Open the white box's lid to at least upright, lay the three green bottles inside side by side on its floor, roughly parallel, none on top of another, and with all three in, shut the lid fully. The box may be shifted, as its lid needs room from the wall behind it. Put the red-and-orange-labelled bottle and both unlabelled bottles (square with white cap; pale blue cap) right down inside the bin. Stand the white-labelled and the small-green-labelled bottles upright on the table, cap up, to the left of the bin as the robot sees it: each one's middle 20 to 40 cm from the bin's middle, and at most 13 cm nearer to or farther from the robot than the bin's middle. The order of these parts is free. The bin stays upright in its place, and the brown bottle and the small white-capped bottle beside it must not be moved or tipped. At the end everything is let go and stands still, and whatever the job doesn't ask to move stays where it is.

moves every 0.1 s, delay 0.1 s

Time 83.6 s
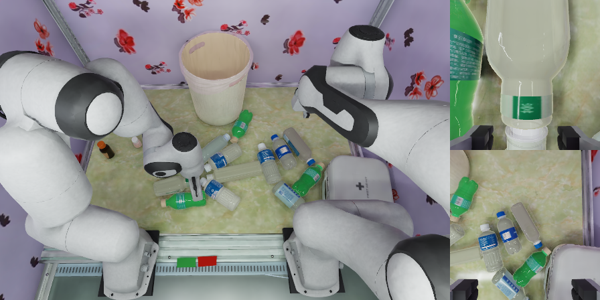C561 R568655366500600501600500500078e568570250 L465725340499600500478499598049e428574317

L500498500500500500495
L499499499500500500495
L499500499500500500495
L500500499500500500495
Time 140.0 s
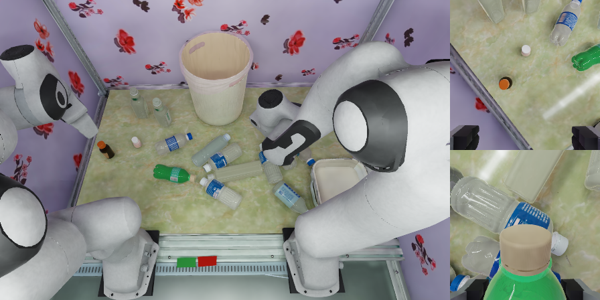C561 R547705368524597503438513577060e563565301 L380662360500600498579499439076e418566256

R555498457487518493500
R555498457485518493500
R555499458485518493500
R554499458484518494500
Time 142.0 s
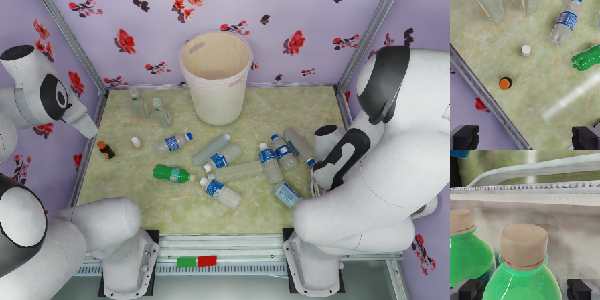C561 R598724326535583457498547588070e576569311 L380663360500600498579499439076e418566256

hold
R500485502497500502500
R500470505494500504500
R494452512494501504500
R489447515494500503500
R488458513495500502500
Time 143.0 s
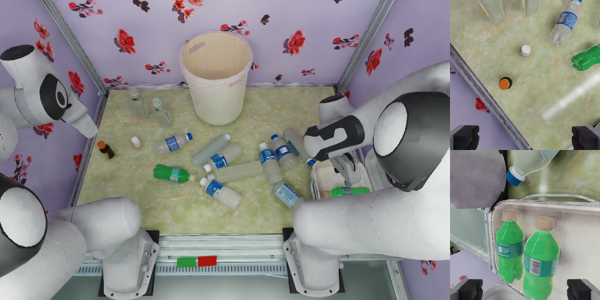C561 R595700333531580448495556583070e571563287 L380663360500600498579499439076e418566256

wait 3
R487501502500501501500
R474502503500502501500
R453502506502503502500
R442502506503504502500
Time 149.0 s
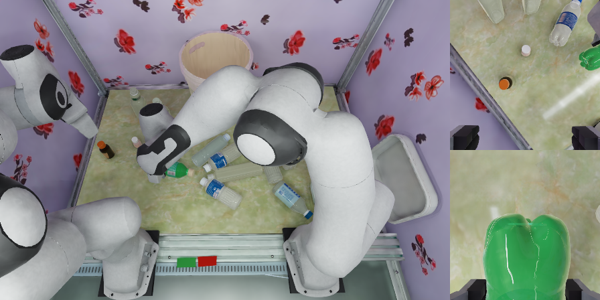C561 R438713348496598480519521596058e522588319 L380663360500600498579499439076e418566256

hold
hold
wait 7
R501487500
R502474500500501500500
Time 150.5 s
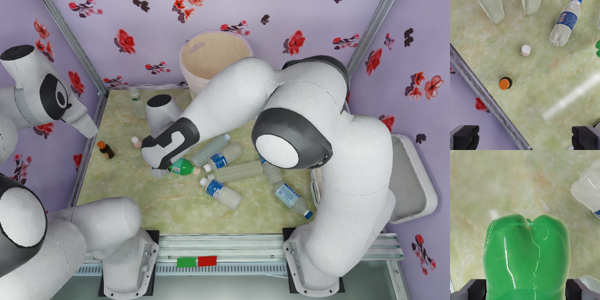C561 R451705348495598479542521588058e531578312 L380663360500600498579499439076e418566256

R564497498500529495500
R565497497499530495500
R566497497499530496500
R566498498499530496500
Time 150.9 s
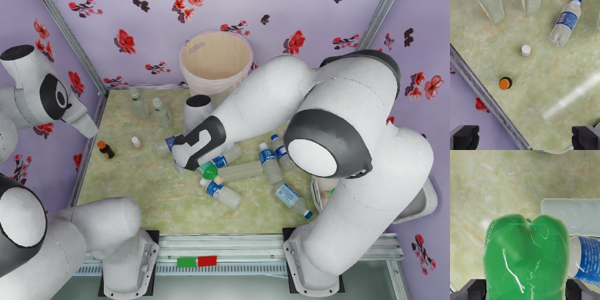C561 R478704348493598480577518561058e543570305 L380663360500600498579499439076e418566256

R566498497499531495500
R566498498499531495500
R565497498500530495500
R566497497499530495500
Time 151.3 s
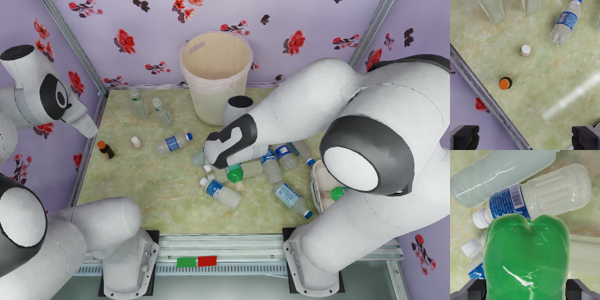C561 R506704348491598482597513519058e554565296 L380663360500600498579499439076e418566256

R566498497497530493500
R565498498494530492500
R564498498491528490500
R562497498488527489500
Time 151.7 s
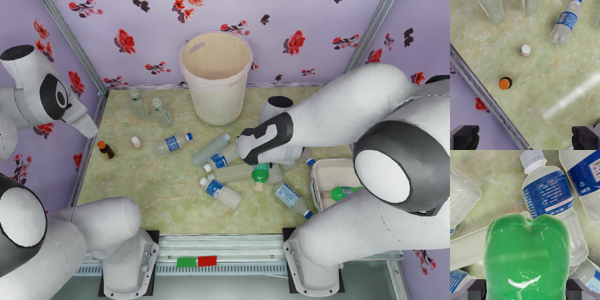C561 R533703347492597478597501474058e564563290 L380663360500600498579499439076e418566256

R564499498489528490500
R564500500491529491500
R566501499494529493500
R565501498496529494500
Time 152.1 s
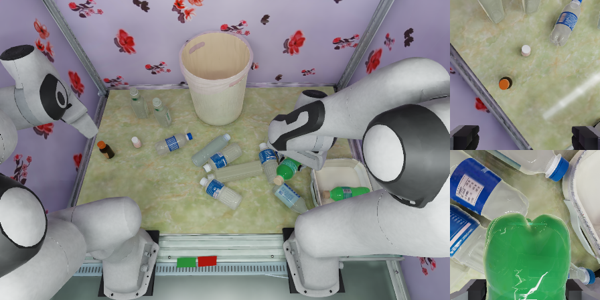C561 R560703347492594467576484436058e569563289 L380663360500600498579499439076e418566256

R565501499499529494500
R565502498500529493500
R565502499504529492500
R565503499507529491500
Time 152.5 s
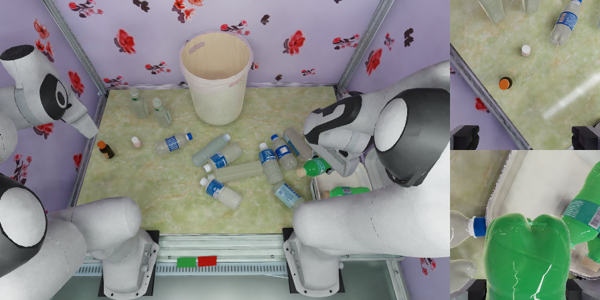C561 R588704347487595473538480410058e573563288 L380663360500600498579499439076e418566256

R557504499509525490500
R549506499509522490500
R532521500509515491500
R522535499509508492500
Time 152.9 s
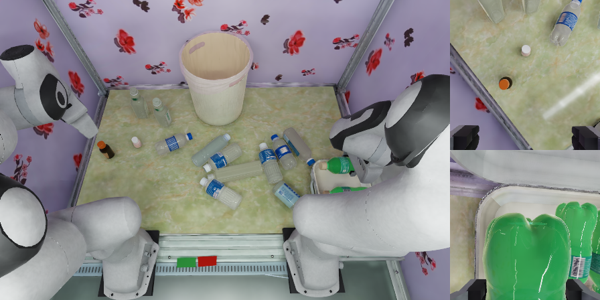C561 R609707347494599490505491401058e577565294 L380663360500600498579499439076e418566256

R508542499507503494500
R502537501506501496500
R498524503504500499500
R500517501
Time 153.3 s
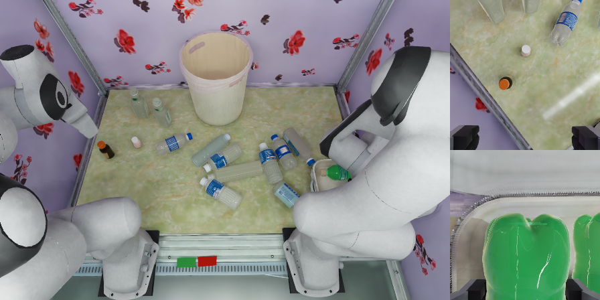C561 R611722347500600499502499400058e581570312 L380663360500600498579499439076e418566256

R502508500501500500514
R500502501500500500510
R498499501500500500506
hold
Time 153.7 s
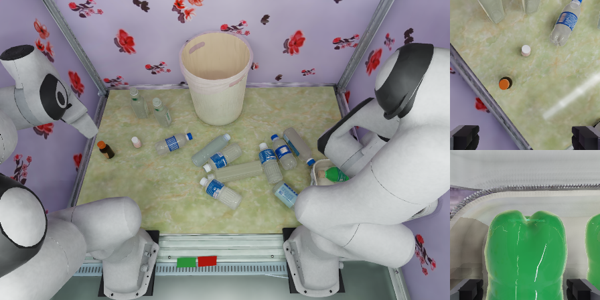C561 R611724347500600499502499400069e585572316 L380663360500600498579499439076e418566256

hold
hold
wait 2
R499485500499500501500
R499471500497500502500
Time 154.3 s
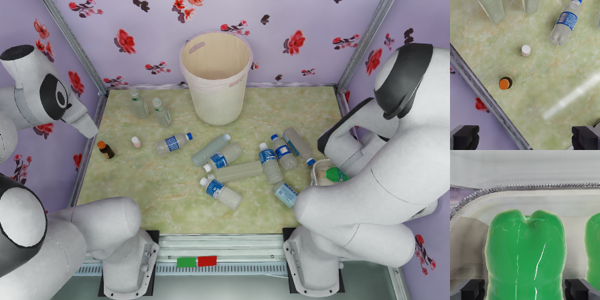C561 R611723346500600498502498400067e583570312 L380663360500600498579499439076e418566256

R493452504495500503500
R490445504493500504500e492479411
R492450502492500503500e496487421
R494456503494500502500e494494439
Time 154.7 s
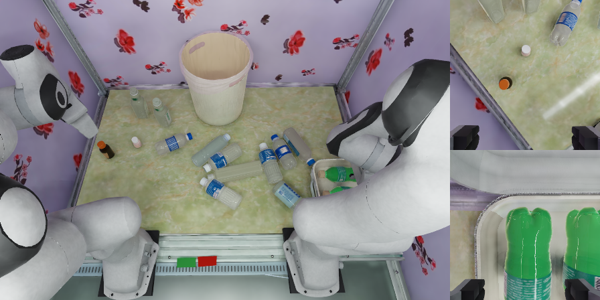C561 R608704348495600492503492400067e578565294 L380663360500600498579499439076e418566256

R498484501497500501500
hold
R501504500
hold
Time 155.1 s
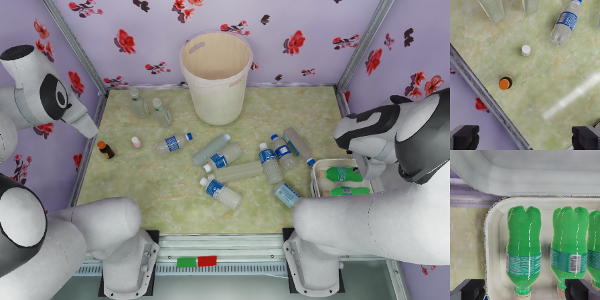C561 R607700349494599489503489401067e577563282 L380663360500600498579499439076e418566256

hold
hold
hold
R502495501500493499500
R504489502499486498500
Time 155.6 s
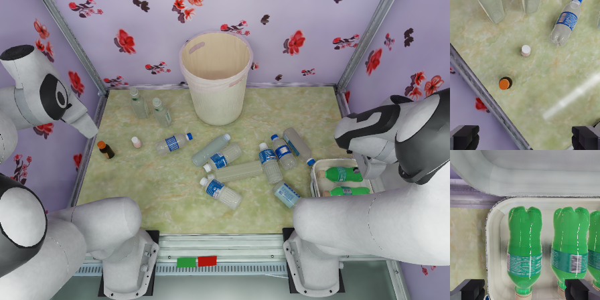C561 R607699349494599489507490401067e576563280 L380663360500600498579499439076e418566256

R506480503499477497495
R508475503499470497495
R509473503499468496495
R509473503498468496500
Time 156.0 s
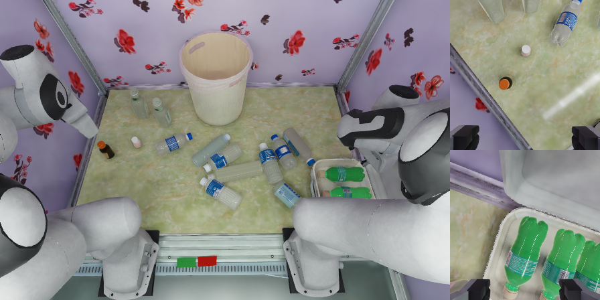C561 R610690351504599488546487412058e575564273 L380663360500600498579499439076e418566256

R509473503497467496495
R509473504496467496495
R509478504496468496495
R508485503495469496500
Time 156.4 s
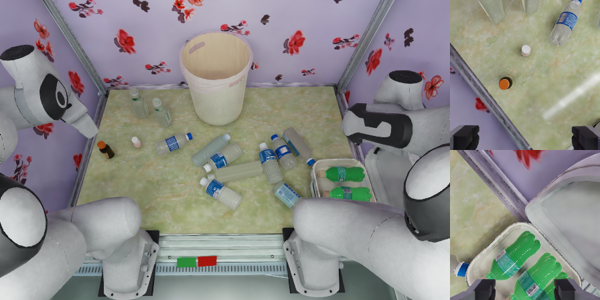C561 R614679353516598487581480445050e574565265 L380663360500600498579499439076e418566256

R508493503494469495495
R509496504493468495495
R509498505493468495495
R510498505492468495496
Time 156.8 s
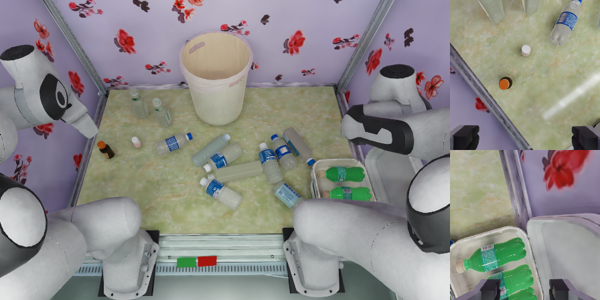C561 R617677355528595488595471491042e575565263 L380663360500600498579499439076e418566256

R510498506491468495495
R510498506490468495495
R510498507490469495500
R510499506490469494496
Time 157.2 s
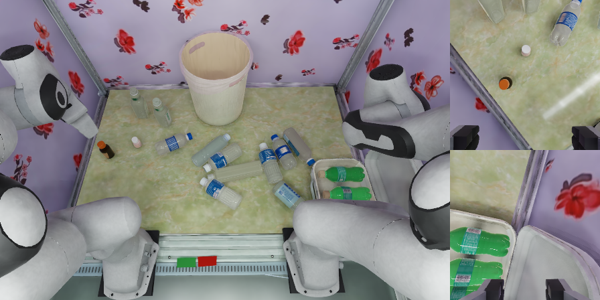C561 R620676358540591491585466540034e576565265 L380663360500600498579499439076e418566256

R510499506489469494495
R510499506488470494495
R509499507486471494500
R509500508486470493500
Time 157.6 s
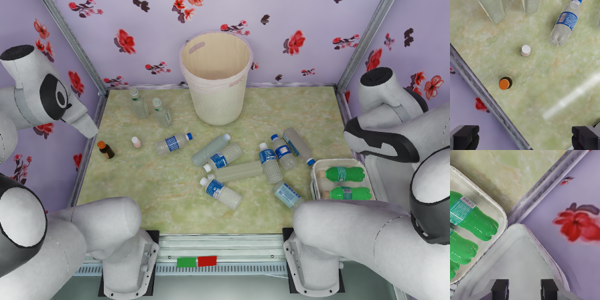C561 R623675360551586495555472579026e576565267 L380663360500600498579499439076e418566256

R508503508486471492500
R508507507486471492500
R508510507485473493500
R508511507485475493500
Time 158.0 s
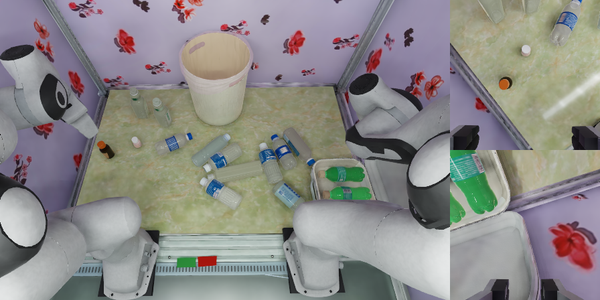C561 R626677363562579501514488598026e577564272 L380663360500600498579499439076e418566256

R507508506489482494500
R504506504494488496500
R502503502497494499500
hold
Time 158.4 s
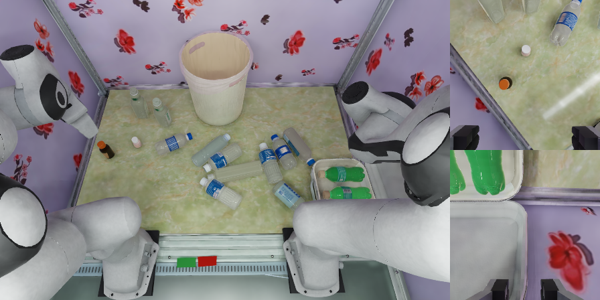C561 R628680365566575504494500600026e577564277 L380663360500600498579499439076e418566256

hold
hold
hold
R506508500
R513515500
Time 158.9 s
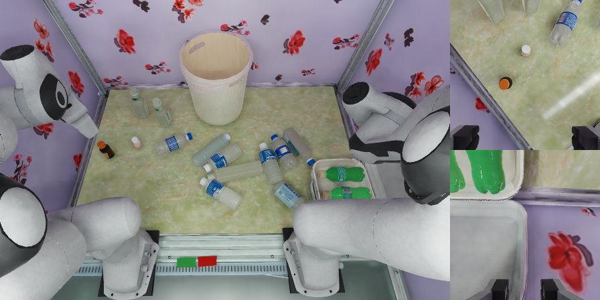C561 R628680365566575504494500600026e577564279 L380663360500600498579499439076e418566256

R517519500
R516518502
R512513502
R511512501
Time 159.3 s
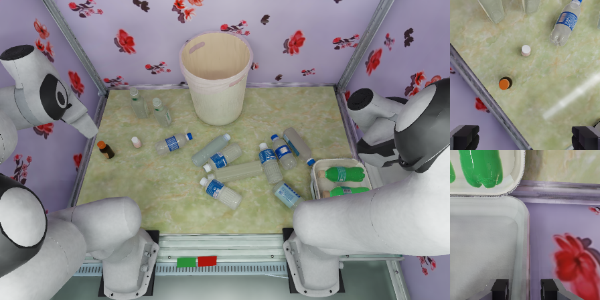C561 R635688365566575504494500600026e578564288 L380663360500600498579499439076e418566256

R505506500501500500495
R502502500501500500495
R500499500500499499495
R500499500500499499494
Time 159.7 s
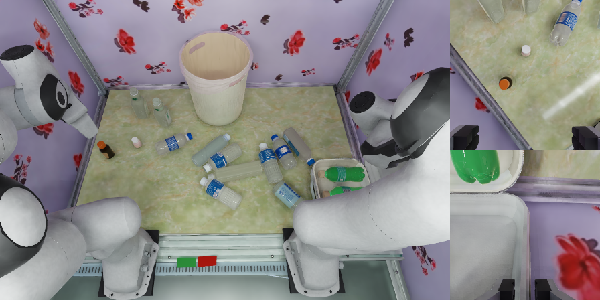C561 R636689365566575504494500600018e579564291 L380663360500600498579499439076e418566256

R500499500500500500494
R499499500501500500494
R499499500500500500495
R499500500500500500495
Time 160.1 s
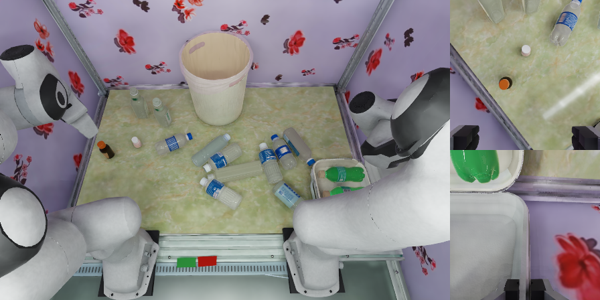C561 R636689365566575505494500600006e579564291 L380663360500600498579499439076e418566256

R500500500500500500495
R500500500500500500495
R500500500500500500495
R493499499500500494507
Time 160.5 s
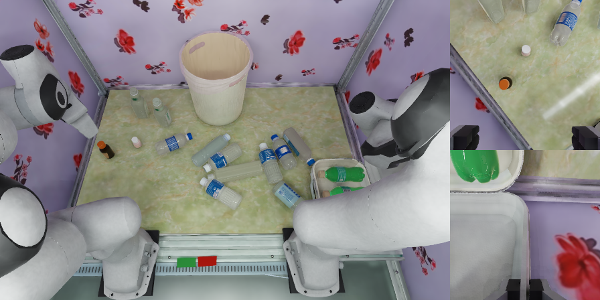C561 R636689365566575505494500600006e578564291 L380663360500600498579499439076e418566256

R487499499500500488500
R480499500500500483500
R479500500500500482500
R483501500500500485500
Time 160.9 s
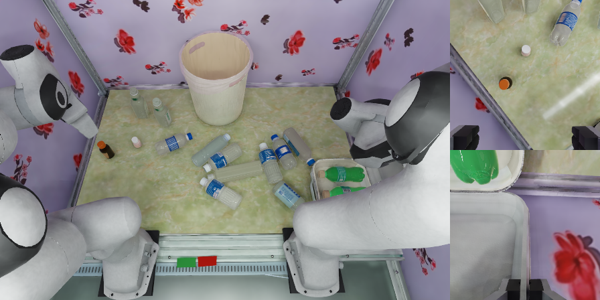C561 R630688365580560504494501600006e576564293 L380663360500600498579499439076e418566256

R486502500501500488500
R494501500501500495500
hold
hold
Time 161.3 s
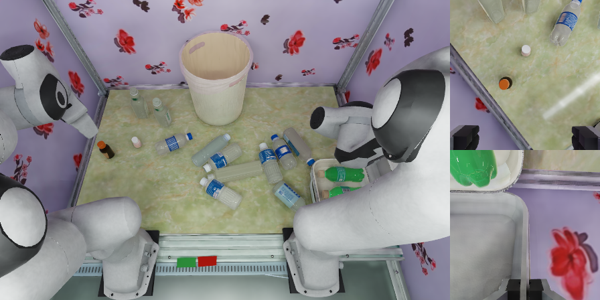C561 R626689365586551505494501600006e574564296 L380663360500600498579499439076e418566256

hold
hold
hold
hold
hold
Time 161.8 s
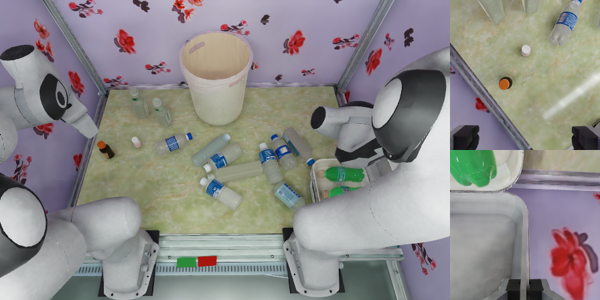C561 R626689365586552505494501600006e574564296 L380663360500600498579499439076e418566256

hold
R500501500500500500518
R500501500500500500518
R501500500500500500512
hold
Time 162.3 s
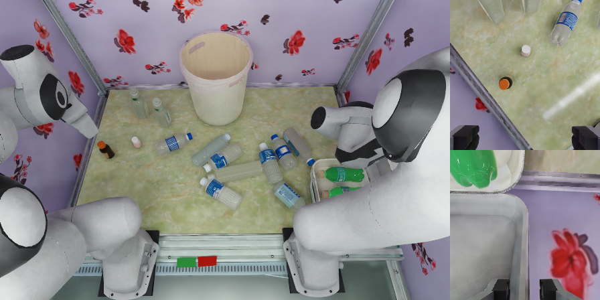C561 R626689365585552505494501600024e574564296 L380663360500600498579499439076e418566256

hold
hold
R488494500
R477489500500499500500
R471478493498500507495
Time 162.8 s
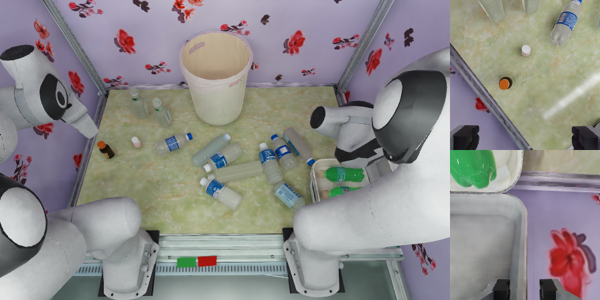C561 R622687365585552506493501600024e574564289 L380663360500600498579499439076e418566256

R475471486496502514495
R485462480494504524494
R489459476493505529495
R505463471492506532495
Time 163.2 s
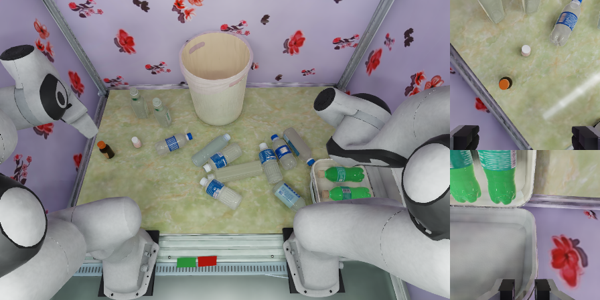C561 R615673358566575498496506600009e577566265 L380663360500600498579499439076e418566256

R518466469491506531496
R532479470492505529495
R537488472493504526495
R531505480495503517500
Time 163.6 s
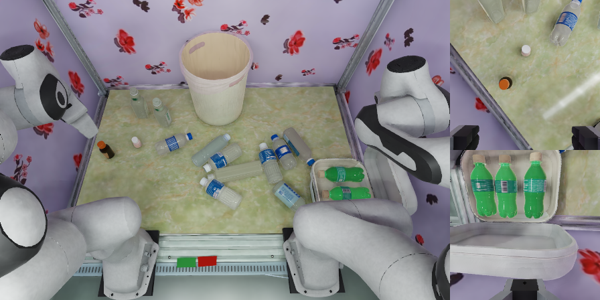C561 R626663345530594485500516599000e581573246 L380663360500600498579499439076e418566256

R523514488497502510500
R511525498499500504500
R508530501
R491522501499500501500
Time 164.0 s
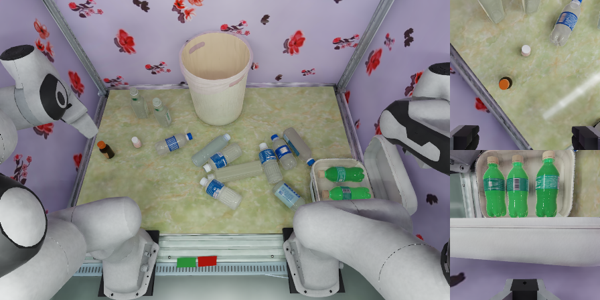C561 R634671342521596482500518598000e583572249 L380663360500600498579499439076e418566256

R475515499497501502500
R458507500496501503500
R452508498495501505500
R448513497494501505500
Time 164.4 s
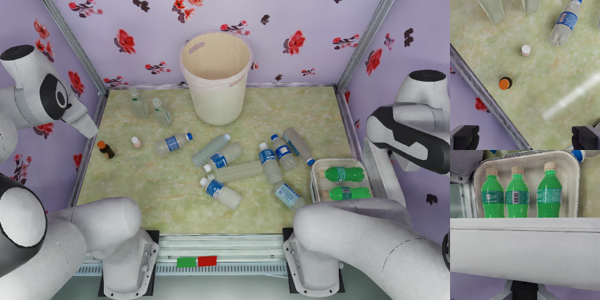C561 R620676342517596477500524597000e585570253 L380663360500600498579499439076e418566256

R450516497493501505500
R454522498494501505500
R457527499494501505500
R461533499494501505500
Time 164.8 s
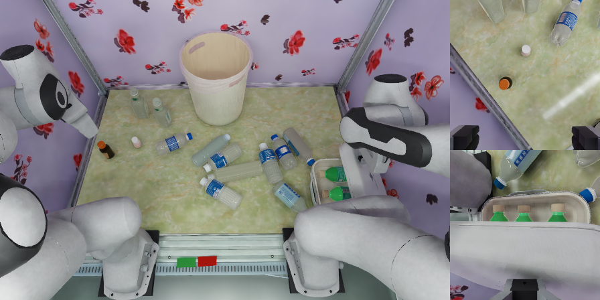C561 R601685341510594468499532595000e585569260 L380663360500600498579499439076e418566256

R463537499494501504500
R470539500495501504500
R474539500495501504500
R484530500496501504500
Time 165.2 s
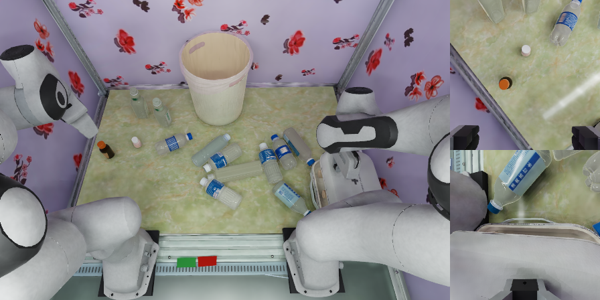C561 R588701340505592460498540592000e583565278 L380663360500600498579499439076e418566256

R490521501498500503500
R495513501499500502500
R496512499499500502500
R497508500
